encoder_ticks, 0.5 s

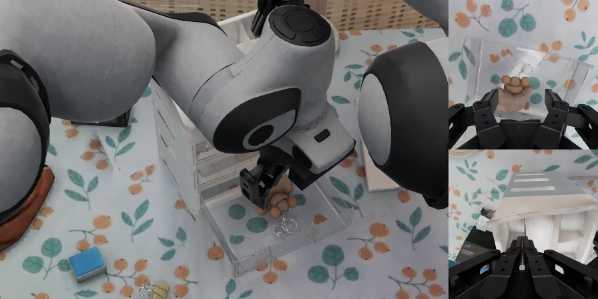R joints 8 30 -1 -82 22 105 22, 665 -82 251, -13 35 -93, -92 -38 -1, 2. L joints 4 27 -41 -119 29 138 41, 476 -99 107, 5 1 -100, -61 79 -3, 62. Camera -121 2 965, 61 -2 -79, -4 -100 0
2138,2389,2037,1115,2302,3246,2302,2,2088,2352,1576,693,2383,3621,2509,62

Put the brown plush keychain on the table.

2140,2385,2039,1091,2299,3253,2290,0,2046,2421,1613,753,2434,3607,2512,62
